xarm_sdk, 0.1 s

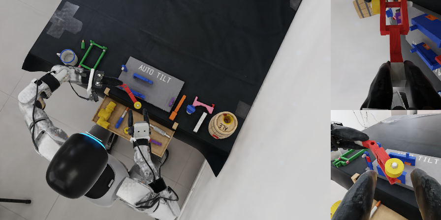R 227 6 113, 79 59 -20, 57 -81 -14, 40. L 286 119 112, 36 -91 -21, 19 29 -94, 14. Camera 101 -177 1220, 16 9 -98, 49 -87 0
right.set_servo_cartesian([227.3, 5.7, 113.4, -144.2, -75.9, 0.1])
right.set_gripper_position(434)
left.set_servo_cartesian([285.7, 119.3, 112.3, -102.4, 15.9, -161.6])
left.set_gripper_position(152)

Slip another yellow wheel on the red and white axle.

right.set_servo_cartesian([209.6, 2.7, 100.0, -160.3, -72.6, 21.1])
right.set_gripper_position(499)
left.set_servo_cartesian([285.7, 119.3, 112.1, -102.5, 15.8, -161.6])
left.set_gripper_position(0)
